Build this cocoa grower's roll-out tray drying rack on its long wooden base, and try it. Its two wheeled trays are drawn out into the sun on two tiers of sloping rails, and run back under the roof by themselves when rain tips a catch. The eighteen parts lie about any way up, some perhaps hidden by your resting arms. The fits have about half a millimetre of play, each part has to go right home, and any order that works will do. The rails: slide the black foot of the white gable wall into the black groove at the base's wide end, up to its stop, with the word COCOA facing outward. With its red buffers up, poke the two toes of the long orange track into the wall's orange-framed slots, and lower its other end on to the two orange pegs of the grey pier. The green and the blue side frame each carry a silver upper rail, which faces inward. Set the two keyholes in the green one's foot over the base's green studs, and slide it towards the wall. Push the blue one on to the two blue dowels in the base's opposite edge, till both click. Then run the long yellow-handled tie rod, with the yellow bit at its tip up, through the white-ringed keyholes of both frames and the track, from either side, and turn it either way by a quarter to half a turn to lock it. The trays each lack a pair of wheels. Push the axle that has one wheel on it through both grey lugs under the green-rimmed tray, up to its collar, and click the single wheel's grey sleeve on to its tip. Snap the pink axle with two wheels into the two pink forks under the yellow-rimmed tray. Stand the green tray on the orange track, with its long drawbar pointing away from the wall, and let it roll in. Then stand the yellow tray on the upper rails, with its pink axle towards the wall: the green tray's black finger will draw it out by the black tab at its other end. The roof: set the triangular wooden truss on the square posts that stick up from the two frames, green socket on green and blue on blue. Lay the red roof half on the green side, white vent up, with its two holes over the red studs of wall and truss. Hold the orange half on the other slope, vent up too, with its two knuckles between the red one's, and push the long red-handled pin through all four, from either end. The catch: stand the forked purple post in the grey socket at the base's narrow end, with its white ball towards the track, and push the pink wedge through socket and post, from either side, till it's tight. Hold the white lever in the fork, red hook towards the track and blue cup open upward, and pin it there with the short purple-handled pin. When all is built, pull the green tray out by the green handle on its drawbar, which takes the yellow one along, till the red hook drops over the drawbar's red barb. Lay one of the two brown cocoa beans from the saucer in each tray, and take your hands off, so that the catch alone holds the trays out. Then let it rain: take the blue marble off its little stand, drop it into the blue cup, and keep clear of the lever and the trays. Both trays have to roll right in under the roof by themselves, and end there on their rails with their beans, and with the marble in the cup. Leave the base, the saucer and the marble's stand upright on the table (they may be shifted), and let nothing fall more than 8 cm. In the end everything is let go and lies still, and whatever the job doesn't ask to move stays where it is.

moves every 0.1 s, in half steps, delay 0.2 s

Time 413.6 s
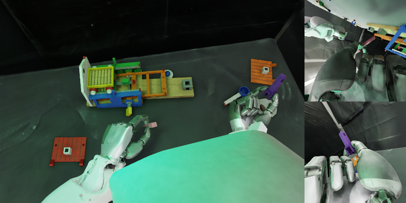C565 R592662332564448557549470418025e615649225 L498676312572546552464460584003e417634219

R490488510506490466490
R489486512506488464490
R487486511506488464490e491506488
R487488511506490464490e484510482
R488494509504490466490
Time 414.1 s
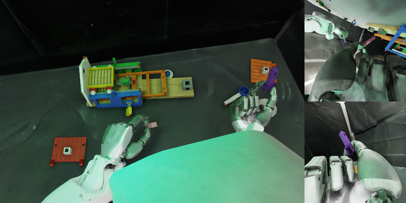C565 R589658336533426558545458421025e615649224 L498676312572546552464460584003e417634219

R488492509503490468490
R488492508504490472490e498500498
R490494506503492478490e490506491
R492498506503494480490
R492496506503494480490
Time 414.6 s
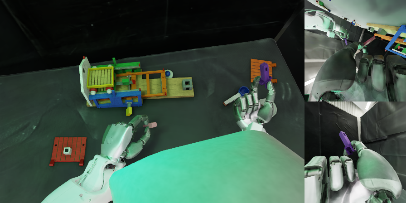C565 R586656338509418557540450423025e614649223 L498676312572546552464460584003e417634219

R492496506502494482490
R493498505502494484490e495502497
R493498505501494486490e491506494
R493500503501496488490
R495500503503496488490
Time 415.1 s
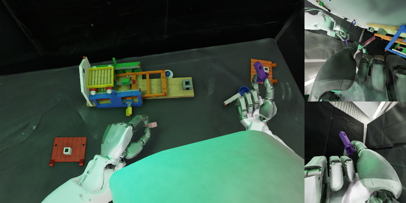C565 R584655339491417555535446424025e615649224 L498676312572546552464460584003e417634219

R495500505503496488490
R493498505503496488490
R495498503501496488490
R495498503501496488490
R493498503501496488490e498502500
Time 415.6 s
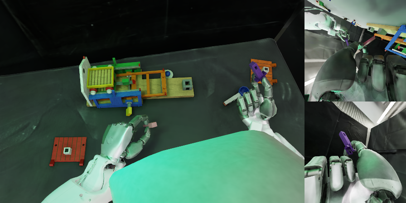C565 R583654340480418553532443424025e616648225 L498676312572546552464460584003e417634219

R493500505501494488490e496502499
R495502503502496490490
R495498503503496488490
R495498505503496488490
R497500503499498494490
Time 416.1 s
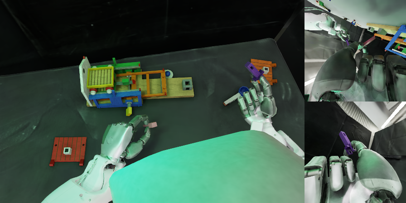C565 R581654341470419551529442424025e616648225 L498676312572546552464460584003e417634219

hold
hold
hold
hold
R491500504504494484490
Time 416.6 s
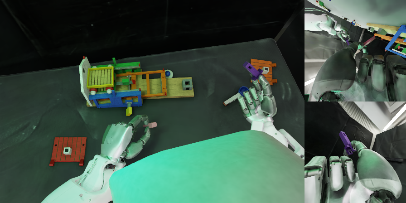C565 R581654341466420550528441424025e618647226 L498676312572546552464460584003e417634219

R484500509505488470490
R483498511506486466490
R481498510506486464490
R481498510508486465490
R481500510508486465490
R480502508508486465490
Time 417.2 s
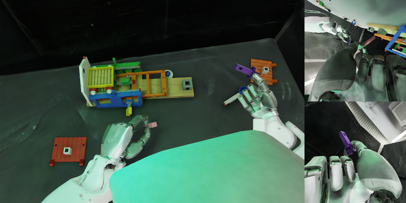C565 R576654343440431541520438424025e622643231 L498676312572546552464460584003e417634219

R482502508508486467490
R481504510508486467490
R479502510508486465490
R479504510508488465490
R479504510510488465490
